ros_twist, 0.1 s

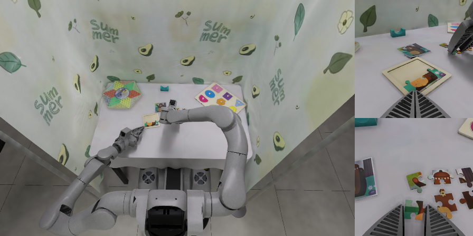R 618 -4 18, 54 -11 -84, -19 -98 1, 32. L 520 202 19, 78 -46 -42, -50 -86 0, 0. Camera -153 -44 1177, 55 2 -84, 2 -100 -1

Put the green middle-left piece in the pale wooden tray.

right_twist: {linear: {x: 0.002, y: 0.004, z: 0.002}, angular: {x: 0.00, y: 0.00, z: 0.00}}
right_gripper: {position: 0.027}
left_twist: {linear: {x: 0.000, y: 0.000, z: 0.000}, angular: {x: 0.00, y: 0.00, z: 0.00}}
left_gripper: {position: 0.000}
